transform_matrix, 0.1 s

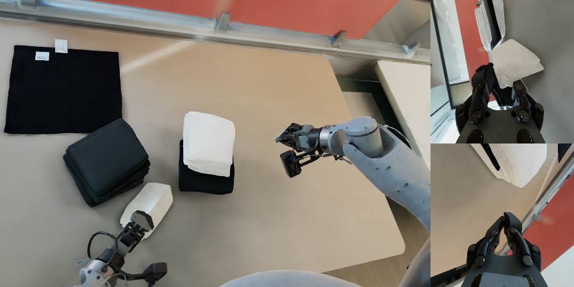R 482 -323 184, 44 36 -82, 65 51 57, 0. L 305 82 61, 71 -67 -24, -17 16 -97, 32. Camera 145 205 870, 39 -38 -84, -18 -92 34
right matrix: -0.622 0.647 0.441 0.482 0.783 0.510 0.356 -0.323 0.006 0.567 -0.824 0.184; gripper: 0.000
left matrix: -0.685 -0.175 0.707 0.305 -0.729 0.163 -0.665 0.082 0.001 -0.971 -0.239 0.061; gripper: 0.032

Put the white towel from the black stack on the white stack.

right matrix: -0.622 0.647 0.441 0.482 0.783 0.510 0.357 -0.323 0.006 0.567 -0.823 0.184
left matrix: -0.685 -0.176 0.707 0.303 -0.728 0.161 -0.666 0.082 0.003 -0.971 -0.239 0.062; gripper: 0.000
